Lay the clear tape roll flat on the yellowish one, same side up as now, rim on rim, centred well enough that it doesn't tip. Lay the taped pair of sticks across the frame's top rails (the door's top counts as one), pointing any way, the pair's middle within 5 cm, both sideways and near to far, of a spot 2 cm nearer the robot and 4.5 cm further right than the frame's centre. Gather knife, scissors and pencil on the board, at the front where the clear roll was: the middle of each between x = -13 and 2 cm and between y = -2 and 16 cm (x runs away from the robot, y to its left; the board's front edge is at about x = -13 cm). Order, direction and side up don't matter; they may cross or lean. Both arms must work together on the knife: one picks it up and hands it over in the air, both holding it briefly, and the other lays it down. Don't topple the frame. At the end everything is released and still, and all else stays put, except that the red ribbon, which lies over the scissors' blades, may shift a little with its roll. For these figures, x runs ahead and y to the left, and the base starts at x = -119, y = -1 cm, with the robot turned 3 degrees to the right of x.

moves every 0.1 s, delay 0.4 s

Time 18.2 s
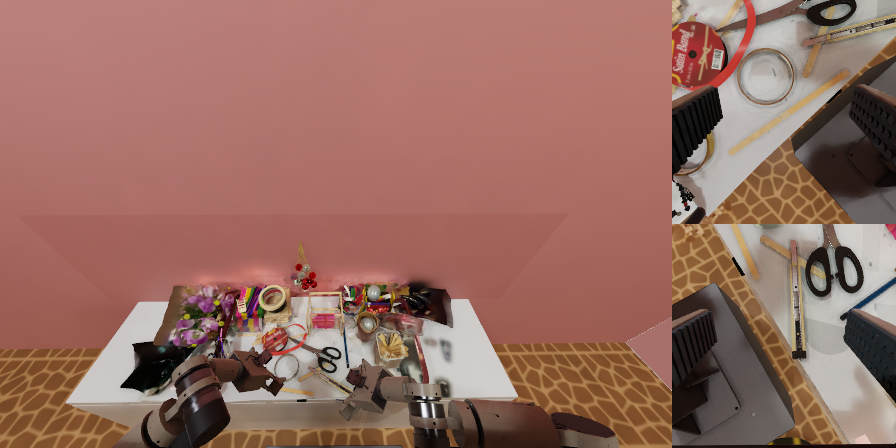C539 R507695306457587525550500587077e603629268 L457691315527591531575500434076e400641242 E500539

hold
hold
E500593
E500593
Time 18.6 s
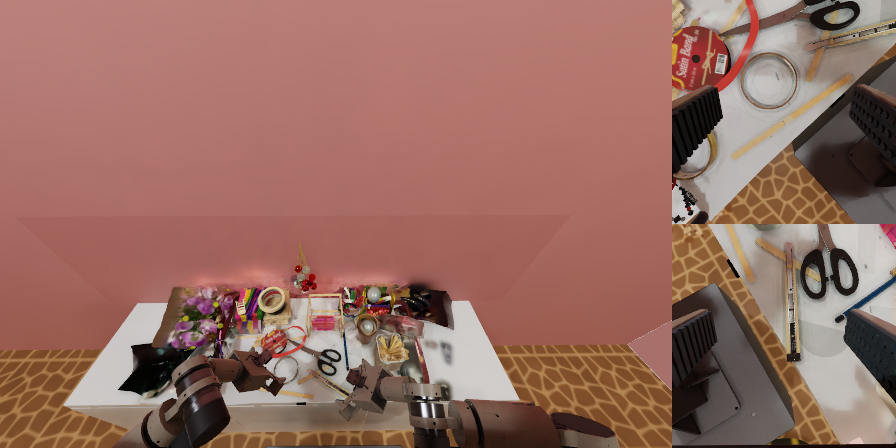C539 R505694304457587525550500586077e601627266 L456690314527591530574500433076e398639242 E500542

E500546
E500509
hold
hold
R497505502500499500476 L503507501499501500500
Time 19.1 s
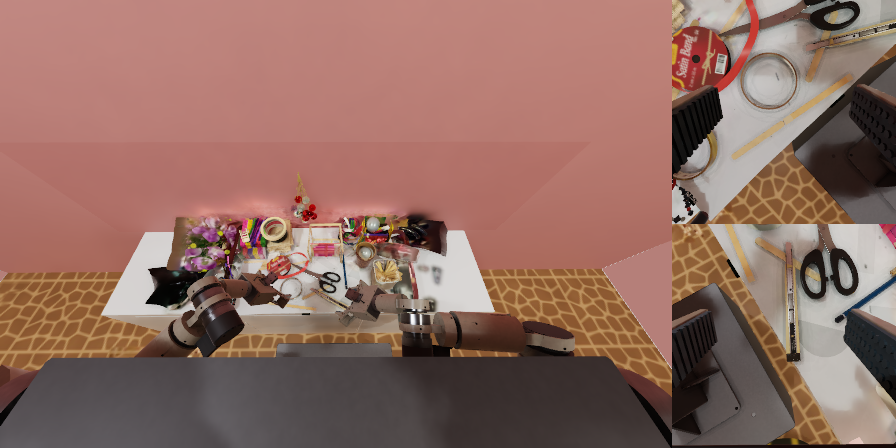C556 R508690300457587525550500586077e605624262 L459687310527591530574500433076e401636238 E500556

R495511505500499500476 L506514502498502501500
R492521510499499499483 L510526504497503503500
R488531514499498498500e482488518 L515537505497504504500
R489528513500497498500e482487519 L513535505497504504500e515496512
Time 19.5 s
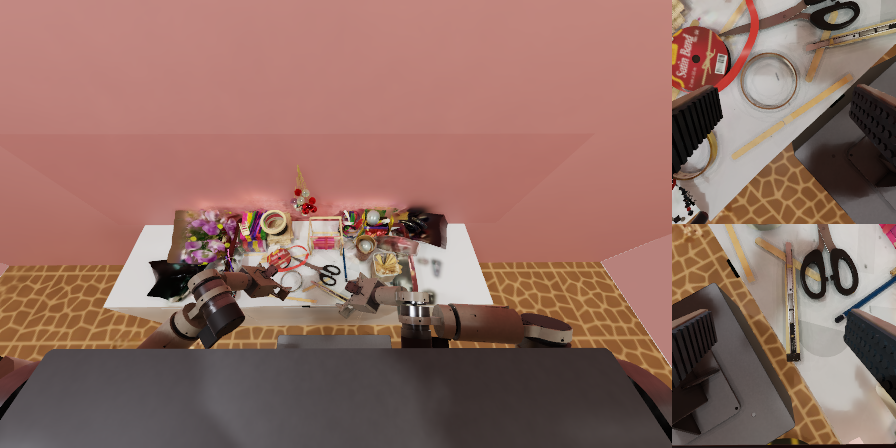C558 R508690300457587525550500587074e604623262 L459687310527591530574500433076e401635238 E500558

R492523513500498498500 L511529505497503503500
R494515508 L508519503498502502500
R496509504500499499500 L504511502
R499505502e497493509 L502505501
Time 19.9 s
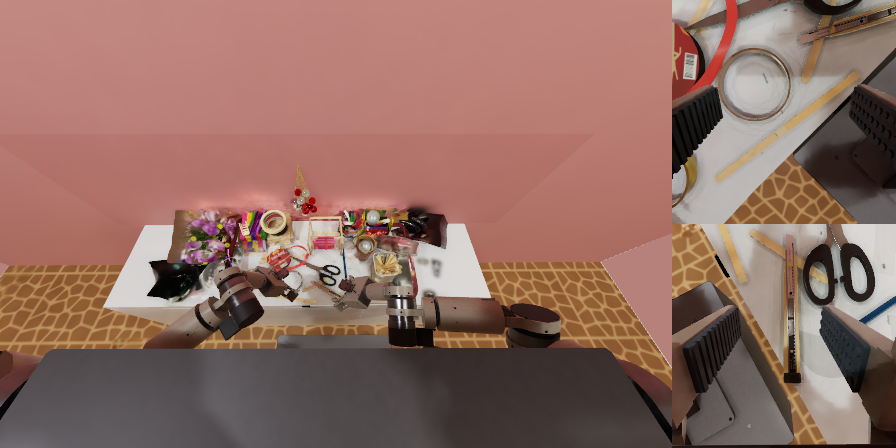C558 R504701305457588523548500588052e598620266 L464700312525594524571500429076e404634242 E500558

Re502494509
hold
hold
hold
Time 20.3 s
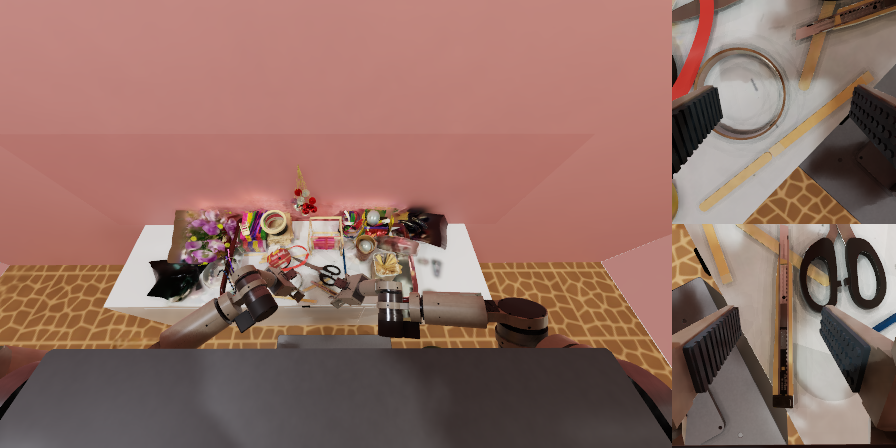C558 R501707307458588522547500589052e593618268 L467707313523595521569500427076e408633246 E500558

R500505500500500501485 L500505501499500500460
R500510500500500501485 L500510501499500500460
R501513500500500499490 L500512501500500500461
R500514500e492496503 L500514500500500500480
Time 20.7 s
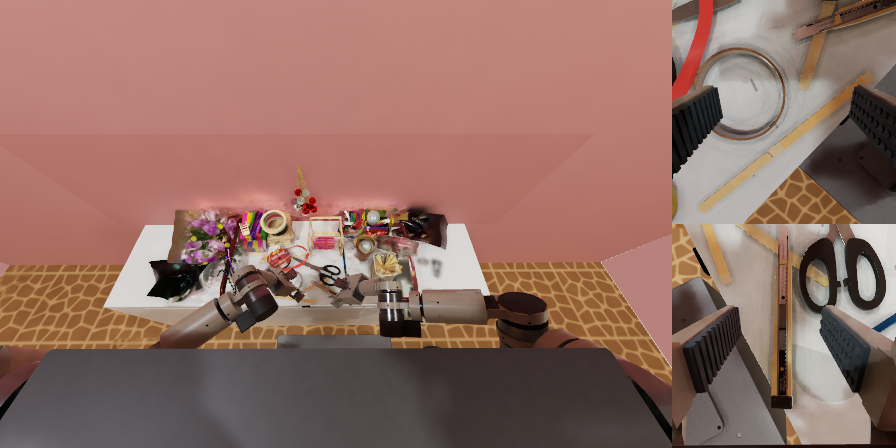C558 R502707308459588522546500589052e593617270 L467707313523595521569500427076e408633246 E500558

R499513499e494496504 L499513500500500501494
R501511501 L499511500
R500508500 L500508500e495500504
R500507500 L500507500e494500505
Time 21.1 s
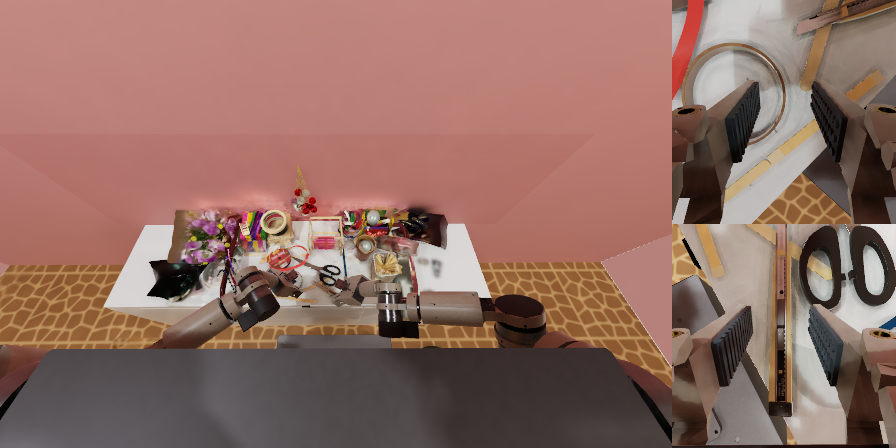C558 R502711308458588522547500588038e591617269 L468712313523595521569499427031e408633247 E500558

R500504500500500500463 L499504501500500500471
R500501500500500500463 L500500500500500500471
R500500500500500500476e501497504 L500500500500500500484
R500500500500500500484e501497504
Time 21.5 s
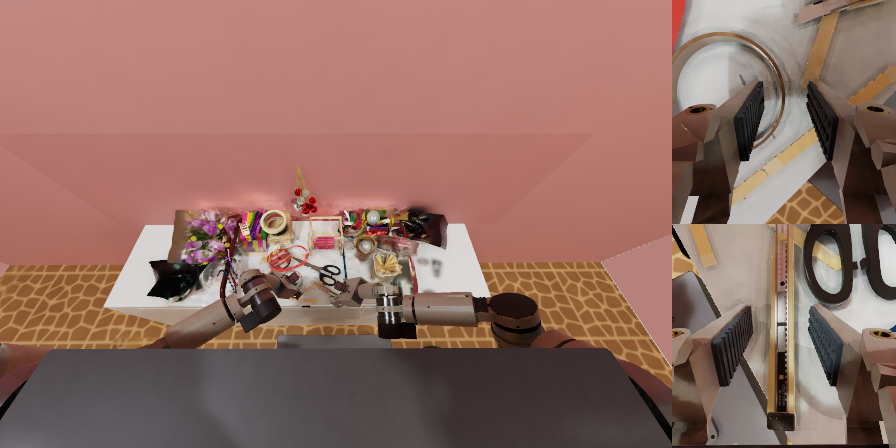C558 R502716308459588522547500588038e589616269 L468716313522595521569500427029e408632248 E500558

R501500501500500500484
R500500500500500500484
hold
hold
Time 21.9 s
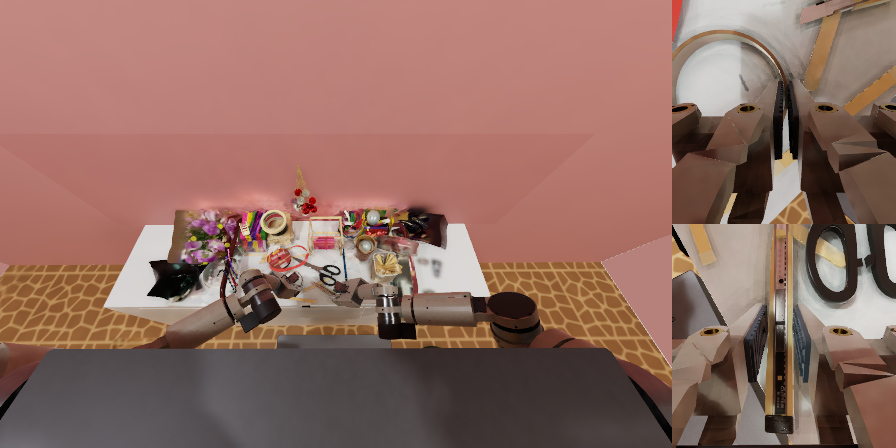C558 R501717308458588522547500588017e588616269 L468717313522595521569500427003e407632248 E500558

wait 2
R500494500 L500492499
R500489500 L500484499
R504481499500496500490 L489477500500498500498
R508473498500492500490 L477472500500495500498
R510479499500490501490 L463486503500492500498
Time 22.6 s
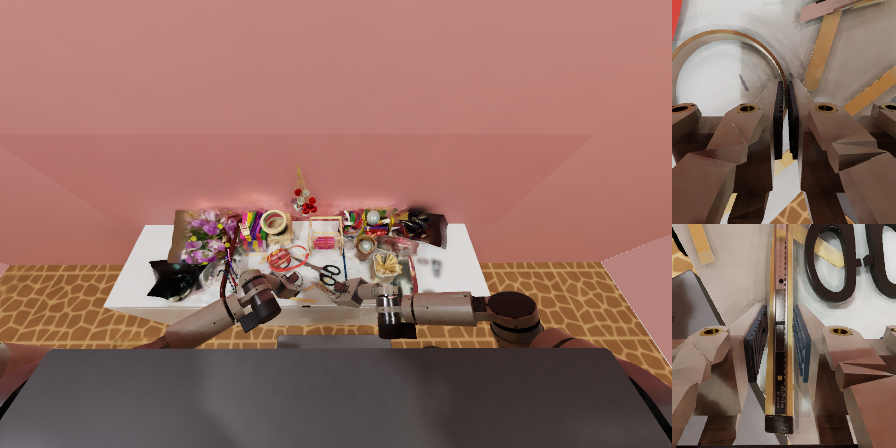C558 R501716308458588522546500589017e589616270 L468716313522595521569500427003e407632248 E500558

R511488498501489501490 L452500506501489499498
R509493499501493500490e510483519 L449503506501489500498
R505496499500496499490e503483517 L450504505500489500498
R504499501 L459504504500491500498
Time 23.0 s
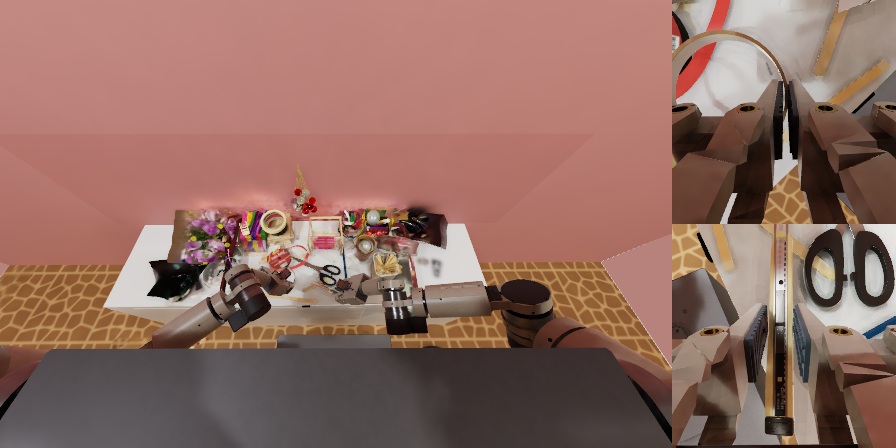C558 R503707307457588518539500592017e595613276 L460707313521595522573500432003e403633245 E500558

L466503503500493501498
L477501503500495500498
L487501502500497500498
L494501501
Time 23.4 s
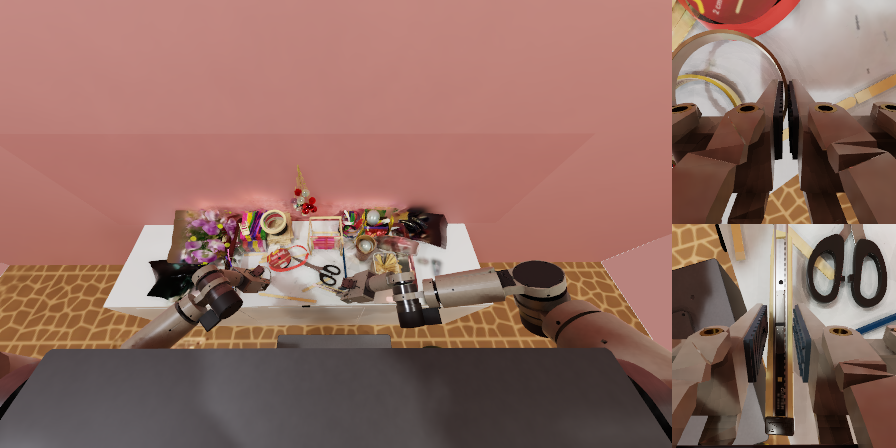C558 R506704306455588514529500596017e600608282 L438708316518595526583500445003e392635240 E500558

Re500496504
Re500496504
hold
hold
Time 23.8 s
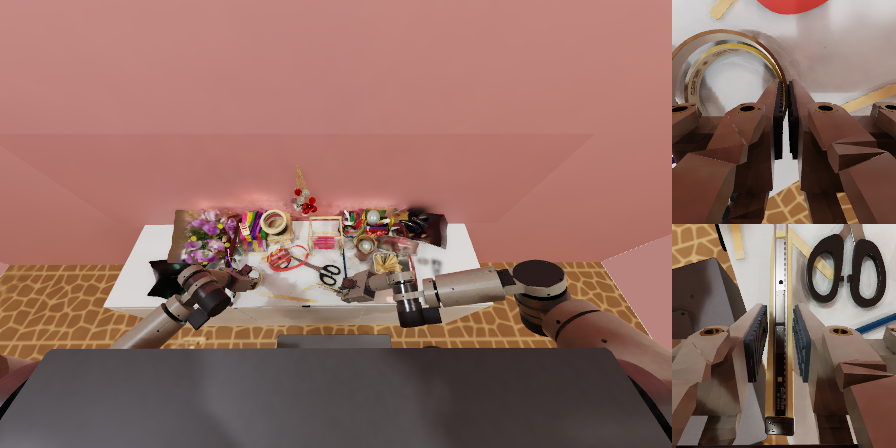C558 R507704306455588514529500596017e600607282 L430709317515595527587500450003e388634238 E500558

hold
L500504500
L499509501
L499509500
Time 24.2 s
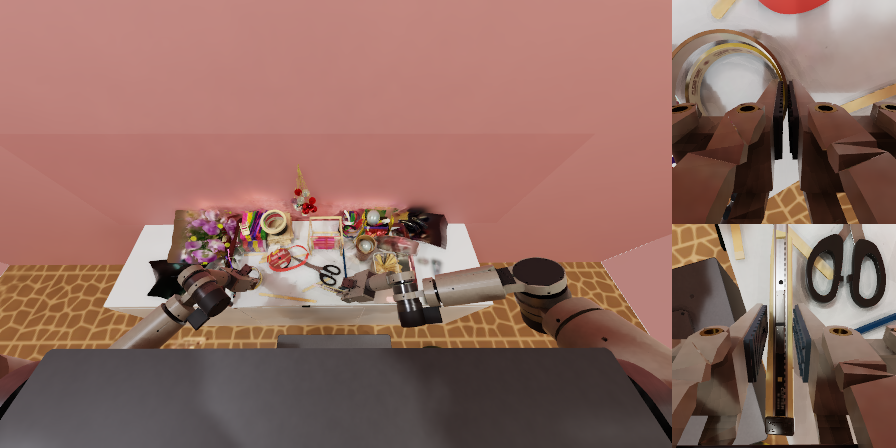C558 R507704306455588514529500596017e600606283 L430709317515595527587500450003e388634238 E500558

L500507500
L500504500500500500520
L500501500500500500520
L500500500500500500515
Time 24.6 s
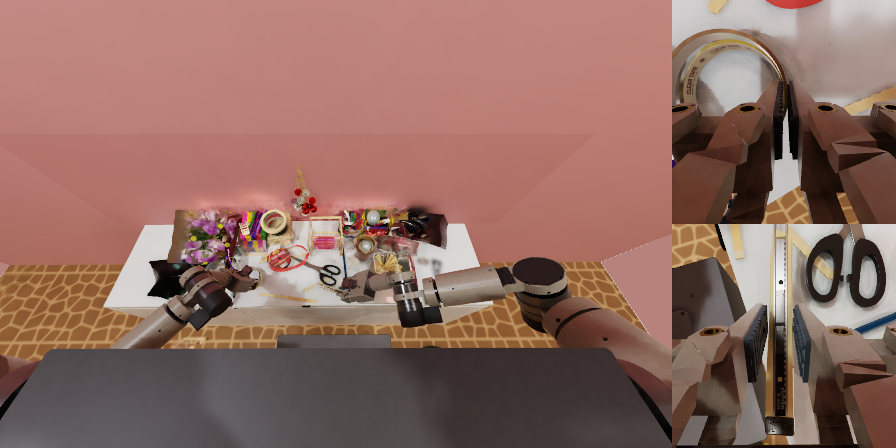C558 R507704306455588514529500596017e600606283 L429711317515595527587500451003e388634238 E500558

hold
hold
hold
hold
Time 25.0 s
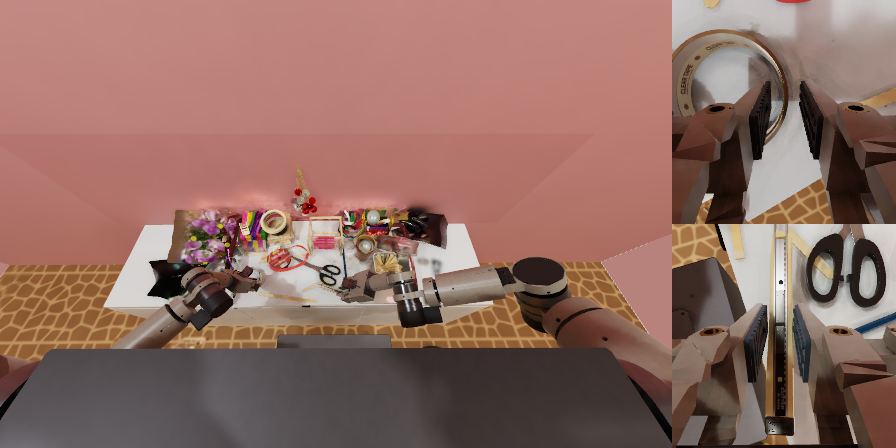C558 R507704306455588514529500596017e600606283 L429713317515595527587500451020e388634238 E500558

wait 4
L500493500
L500486500
L508476500501505499519
L515467500501510499519
L527478499502517499511
L538492498503523498500
